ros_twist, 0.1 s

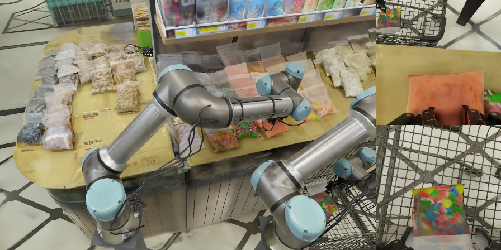R 367 -701 -260, -7 7 -100, -41 91 9, 88. L 514 -324 70, -1 1 -100, -42 91 1, 36. Camera -319 22 924, 67 6 -74, 9 -100 1

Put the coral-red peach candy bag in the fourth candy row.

right_twist: {linear: {x: 0.000, y: 0.000, z: 0.000}, angular: {x: 0.00, y: 0.00, z: 0.00}}
right_gripper: {position: 0.088}
left_twist: {linear: {x: -0.001, y: 0.000, z: 0.003}, angular: {x: 0.00, y: 0.00, z: 0.00}}
left_gripper: {position: 0.000}
